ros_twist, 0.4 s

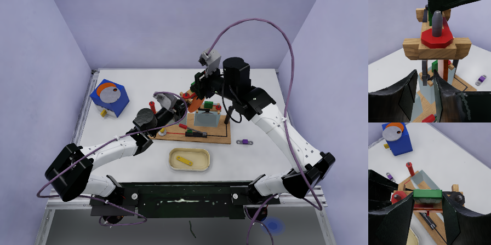R 332 -41 369, 67 67 -32, 70 -71 0, 40. L 317 0 275, 70 -70 14, -71 -70 -1, 24. Camera -167 9 942, 50 -1 -86, 0 -100 0

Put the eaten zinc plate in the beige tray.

right_twist: {linear: {x: 0.000, y: 0.000, z: 0.000}, angular: {x: 0.00, y: 0.00, z: 0.00}}
right_gripper: {position: 0.026}
left_twist: {linear: {x: 0.000, y: -0.001, z: -0.001}, angular: {x: 0.00, y: 0.00, z: 0.00}}
left_gripper: {position: 0.000}
